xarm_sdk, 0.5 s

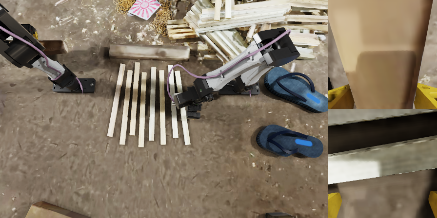R -88 -168 13, 0 4 -100, 100 -2 -1, 94. L 154 559 114, 3 3 -100, 100 5 3, 57. Camera -307 -29 873, 22 -1 -97, 1 -100 1
right.set_servo_cartesian([-87.7, -168.2, 12.6, -179.7, -2.3, 88.9])
right.set_gripper_position(850)
left.set_servo_cartesian([153.7, 558.8, 113.8, 178.4, -1.7, 93.1])
left.set_gripper_position(514)

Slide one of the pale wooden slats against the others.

right.set_servo_cartesian([-87.7, -168.2, 12.6, -179.7, -2.3, 88.8])
left.set_servo_cartesian([193.8, 485.5, 109.8, 179.9, -1.2, 79.1])
left.set_gripper_position(155)
